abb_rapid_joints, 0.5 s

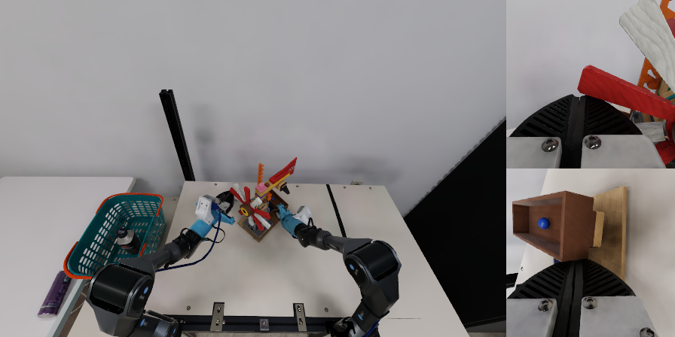R joints 23 102 -45 5 -17 71, 423 -96 47, 74 32 -59, -43 -45 -78, 0. L joints -16 88 -31 20 -53 -18, 403 109 204, 86 -51 -1, -50 -86 11, 0. Camera -87 36 853, 70 -2 -71, 1 -100 3
T_ROB_R: MoveAbsJ [23.4,102.3,-44.9,5.3,-17.1,71.0], vmax, fine, tool0;
T_ROB_R: g_MoveTo 0.0;
T_ROB_L: MoveAbsJ [-16.1,88.5,-31.1,19.5,-53.4,-18.0], vmax, fine, tool0;
T_ROB_L: g_MoveTo 0.0;

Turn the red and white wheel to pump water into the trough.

T_ROB_R: MoveAbsJ [15.7,105.2,-48.5,-8.5,-17.6,71.9], vmax, fine, tool0;
